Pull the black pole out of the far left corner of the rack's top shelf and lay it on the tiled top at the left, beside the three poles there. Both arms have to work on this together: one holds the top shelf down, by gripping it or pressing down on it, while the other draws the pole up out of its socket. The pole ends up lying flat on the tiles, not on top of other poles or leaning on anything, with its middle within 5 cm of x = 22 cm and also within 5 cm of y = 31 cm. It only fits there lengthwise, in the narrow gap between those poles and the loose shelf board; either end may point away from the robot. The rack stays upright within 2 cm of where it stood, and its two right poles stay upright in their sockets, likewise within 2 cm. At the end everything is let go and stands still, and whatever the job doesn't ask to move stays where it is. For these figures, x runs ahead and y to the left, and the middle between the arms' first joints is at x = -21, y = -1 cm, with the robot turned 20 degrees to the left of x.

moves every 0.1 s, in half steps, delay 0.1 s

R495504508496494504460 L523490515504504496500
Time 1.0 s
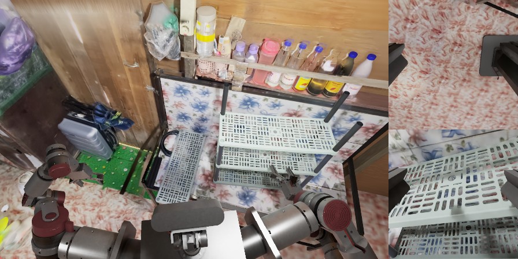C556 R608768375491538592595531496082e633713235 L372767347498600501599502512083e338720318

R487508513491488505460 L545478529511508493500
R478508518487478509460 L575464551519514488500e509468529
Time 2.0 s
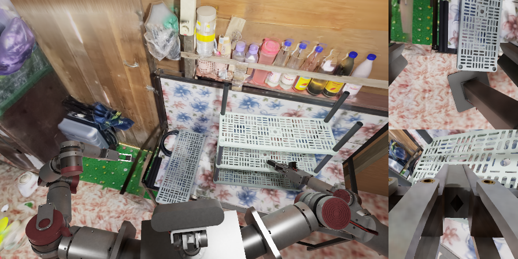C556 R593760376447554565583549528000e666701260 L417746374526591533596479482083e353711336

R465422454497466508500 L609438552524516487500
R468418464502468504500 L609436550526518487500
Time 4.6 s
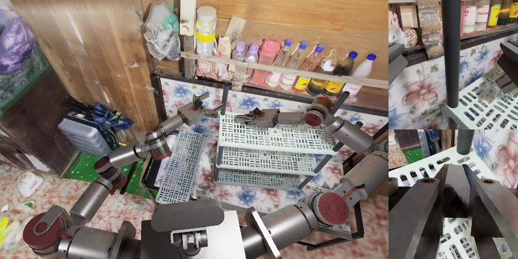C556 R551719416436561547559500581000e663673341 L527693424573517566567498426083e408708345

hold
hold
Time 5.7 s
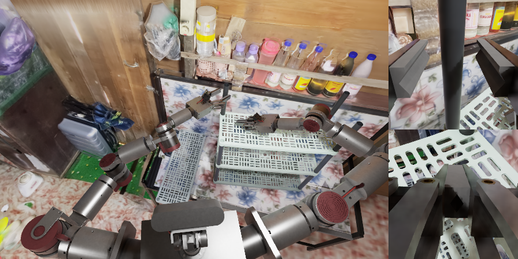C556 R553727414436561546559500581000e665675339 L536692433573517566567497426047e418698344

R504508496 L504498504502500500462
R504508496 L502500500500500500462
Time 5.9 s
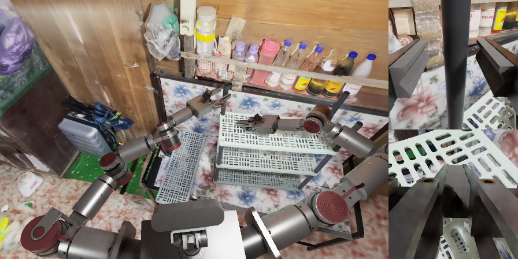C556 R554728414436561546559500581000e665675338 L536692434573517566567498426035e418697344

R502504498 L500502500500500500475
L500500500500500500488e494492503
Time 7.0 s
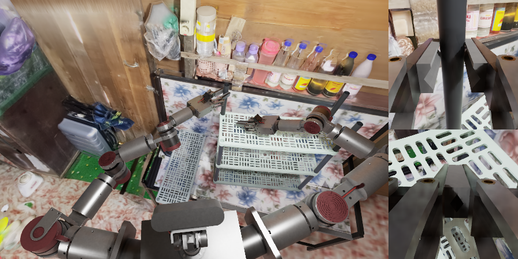C556 R554728414435561547559500581000e665675338 L536692434573517566567497426023e417696344

R504504498 L502494500
L500486500
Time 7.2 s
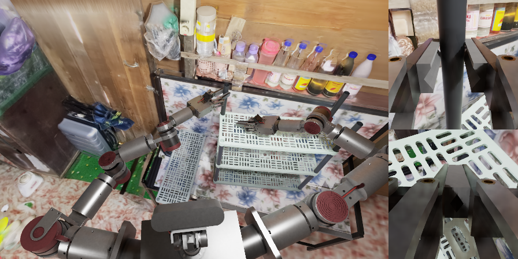C556 R554728414435560547559500581000e666675338 L537692434574517566567497426023e417696345

L500474500
L500466502
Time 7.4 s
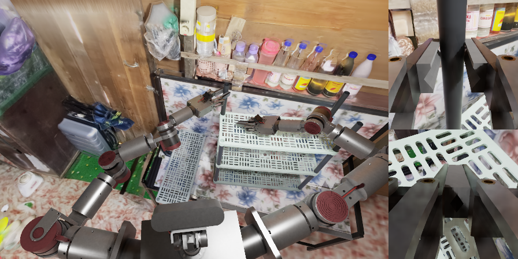C556 R554728414435560547559500581000e666675338 L537691434574517566567497426023e418695345

L502460500e496454504
L502456500e496450504
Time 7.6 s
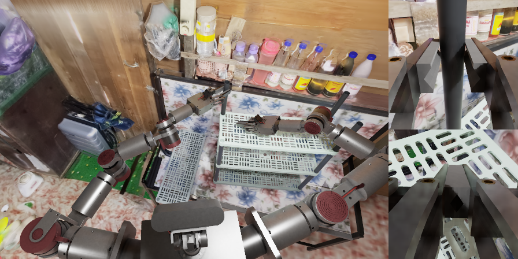C556 R554728414435560547559500581000e666675338 L537687434573517566567497426023e418691345

L498458504
L500466502
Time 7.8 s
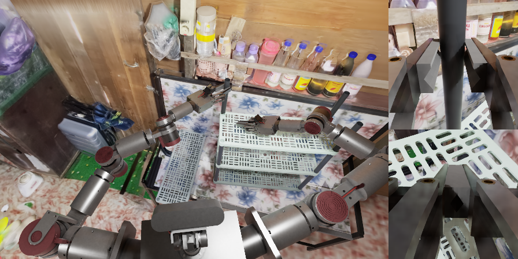C556 R554728414435560547559500581000e666675338 L537682434573517566567497426023e418686345

L500482500
L500492498
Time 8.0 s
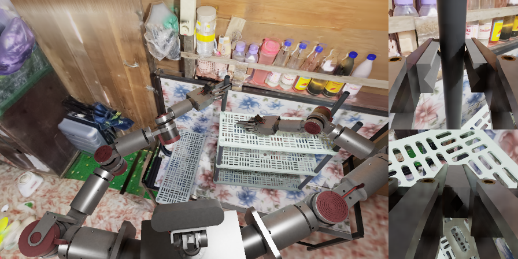C556 R554728414435560547559500581000e666675338 L536680435573517566567497426023e418684345

hold
hold
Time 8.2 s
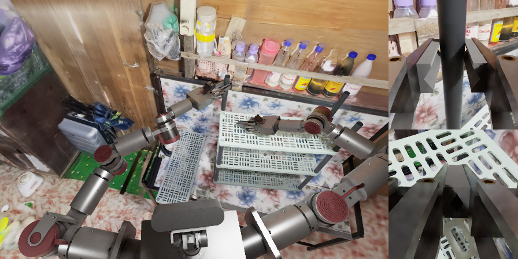C556 R554728414435560547559500581000e666675338 L536680434573517566567497426023e417684345

hold
R500494498 L482518496503504508490
R502484498 L461534492506508519490
R506466497 L431560488509512529490
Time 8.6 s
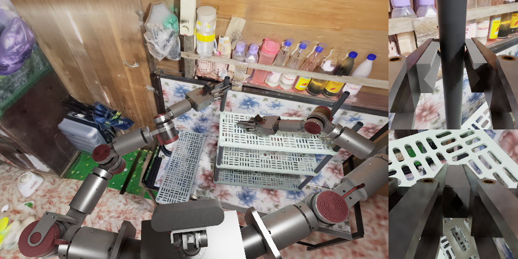C556 R555728413436561546559500581000e666675337 L533682433574520564564505423023e412684347

R509450495 L413582484512518538490
R515440490500500500540 L407594482514520540490
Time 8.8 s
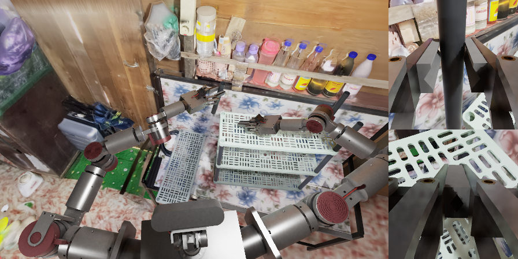C556 R555726412436562546558500581000e666675337 L528689430575526560559515420023e405683348

R522440484500500500540 L410596478512520540490
R528448481502500500540 L417600473512520538490
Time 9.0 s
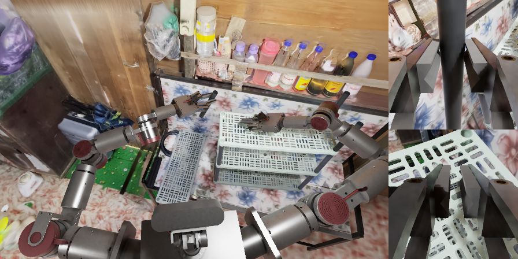C556 R558719410436563545558501581029e667675335 L516702427575537555545531416023e393683350

R532456479502500502540 L421600469512522536490
R526470485502500502540 L423604467512524536490
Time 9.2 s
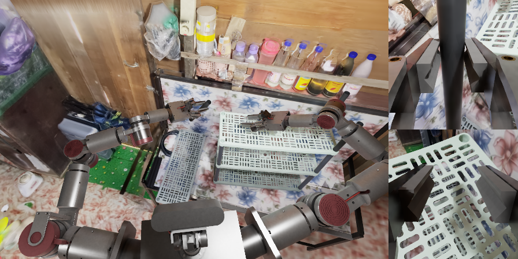C556 R561714408436562545558500581056e669675332 L509712423574544550532543415023e386683350

R517480490500502500527 L427604466512524534490
R509490495500500500511 L430606464512526534490
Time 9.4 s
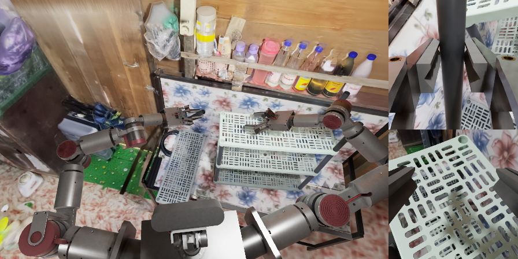C556 R564712407437562546559500581081e670675330 L501724419573551546517551416023e380684349

R502494500 L430608462510526535490
L432608462510526533490
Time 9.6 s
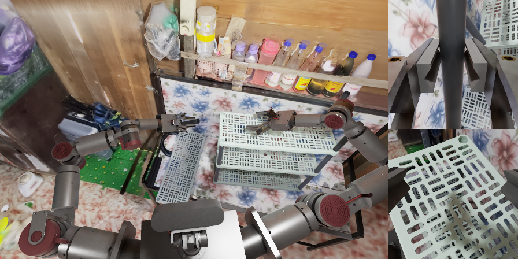C556 R564712406436562545558500581082e670675330 L496732416571557542505556417023e376685348

L432608460510528533490e469532492
L432608460508530533490
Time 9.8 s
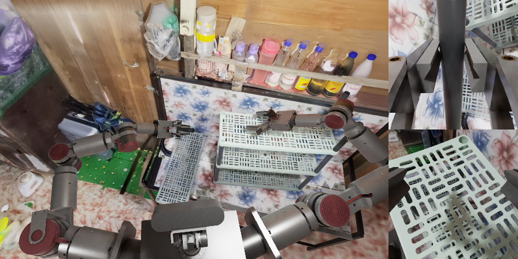C556 R564712406436562545558500581082e670675330 L488744412567564537488559420023e373687348

L434612458508532533490
L434608460509532531490
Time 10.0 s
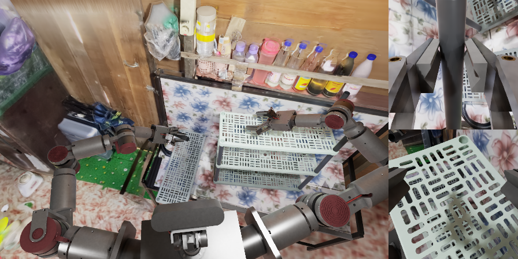C556 R564712406436562545558500581082e670675330 L482755408563571532470560426023e370690347

L432606460509532531490
L434604462509532531490
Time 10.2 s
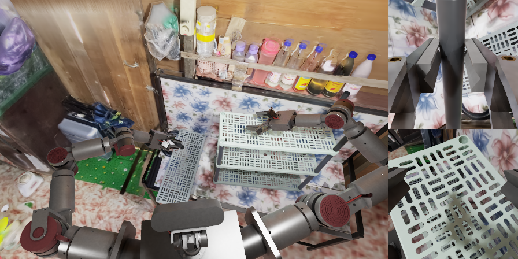C556 R564712406436562545558500581082e670675330 L473769402556579526450558435023e368692346

L436604465509534531490
L436604465507536531490
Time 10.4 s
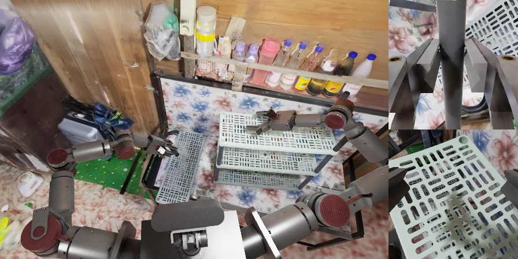C556 R564712406436562545558500582082e670675330 L468778399551583523438554443023e368694346

L437602465505536531490e506536497
L439600467505536531490e512538497
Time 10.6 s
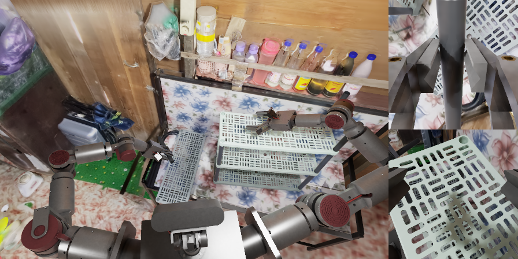C556 R564712406436562545558500582082e670675330 L458792395542589518422545457023e369698346

L441600465505536531490
L445598470505536529490
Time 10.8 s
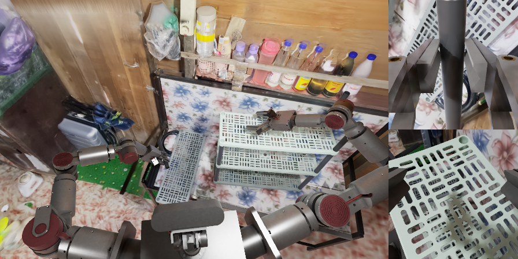C556 R564712406436562545558500582082e670675330 L452802392534593515412537470023e370701346

L449596472505538529490
L455596473505538529490
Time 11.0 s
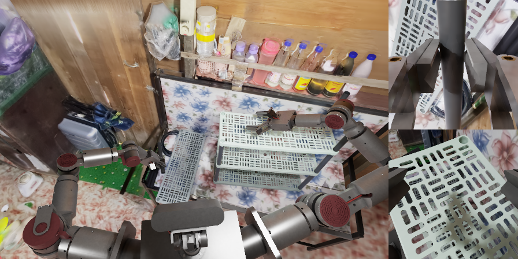C556 R564712406436562545558500582082e670675330 L446812389525596513405527484023e373704346

L458594477505540529490
L470582483505536525490
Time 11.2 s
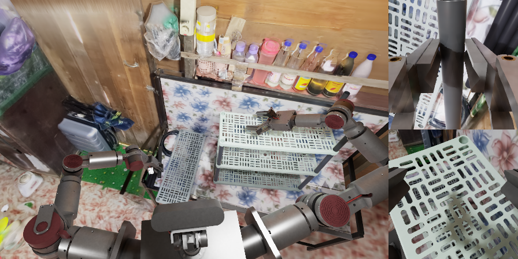C556 R564712406436562545558500582082e670675330 L441822387516598512401516500023e378707346

L481570486504530521490
L489558489502524516490
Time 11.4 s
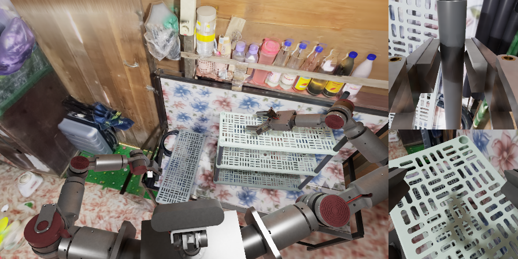C556 R564712406436562545558500582082e670675330 L438830386510599512401508512023e382710346

L497546492503520512490e535532492
L499530494503514510490
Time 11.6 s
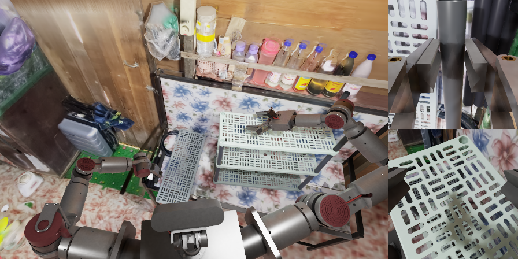C556 R564712406436562545558500582082e670675330 L437835386506599513402503519023e386713345

L501522494501508506490
L502512496
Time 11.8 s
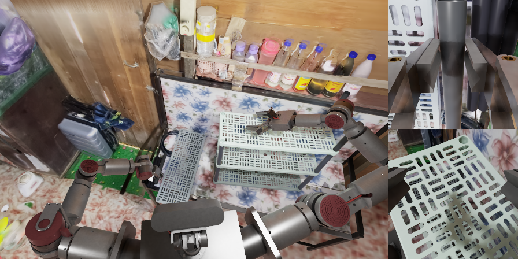C556 R564712406436562545558500582082e670675330 L438836385504599513402501522023e388714345

L500504496
hold
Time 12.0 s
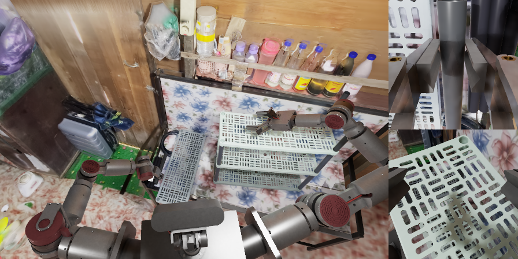C556 R564712406436562545558500582082e670675330 L437837385503599514403500523023e389715344

hold
L502512502
L502526502
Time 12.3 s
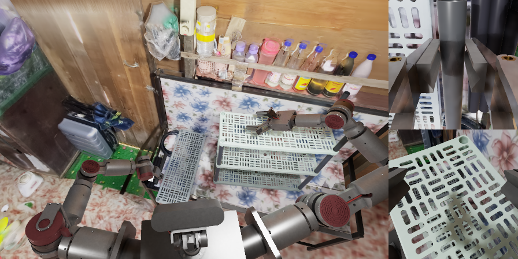C556 R564712406436562545558500582082e670675330 L437838386503599514403500523023e389716344

L500530498500498502490
L500532496
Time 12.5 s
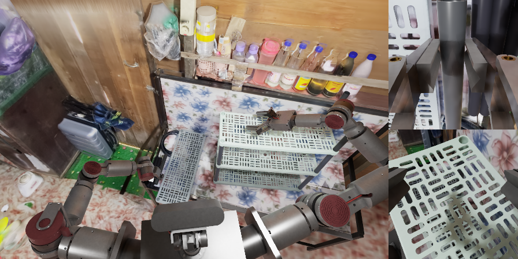C556 R564712406436562545558500581082e670675330 L437841386503599514403499522023e391718343

L502528496
L502526496
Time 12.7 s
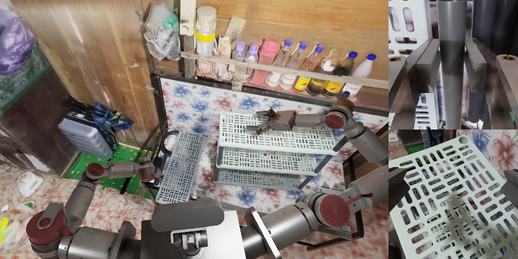C556 R564712406436562545558500581082e670675330 L438844386502599514402499522023e393719342

L502520498
L502516498
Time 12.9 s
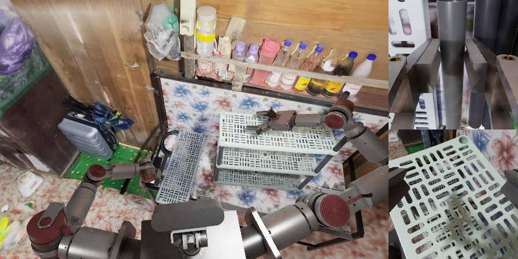C556 R564712406436562545558500581082e670675330 L438846386502599514402499522023e394721342

L500512498
L500508498
